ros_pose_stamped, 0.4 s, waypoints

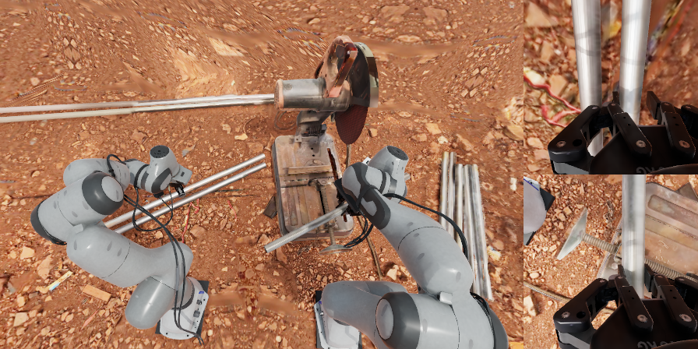R 330 -282 231, -17 24 -96, 85 53 -1, 28. L 449 417 19, 0 0 -100, 84 54 0, 42. Camera -106 13 1249, 48 2 -87, 8 -100 2
right_pose: {position: {x: 0.3298, y: -0.2825, z: 0.2312}, orientation: {x: -0.478, y: -0.866, z: -0.067, w: 0.132}}
right_gripper: {position: 0.0280}
left_pose: {position: {x: 0.4494, y: 0.4170, z: 0.0188}, orientation: {x: 0.478, y: 0.878, z: -0.001, w: 0.001}}
left_gripper: {position: 0.0416}

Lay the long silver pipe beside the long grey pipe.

right_pose: {position: {x: 0.3163, y: -0.2203, z: 0.2299}, orientation: {x: -0.495, y: -0.856, z: -0.073, w: 0.128}}
right_gripper: {position: 0.0000}
left_pose: {position: {x: 0.4456, y: 0.4164, z: 0.0202}, orientation: {x: 0.478, y: 0.878, z: -0.003, w: 0.000}}
left_gripper: {position: 0.0412}
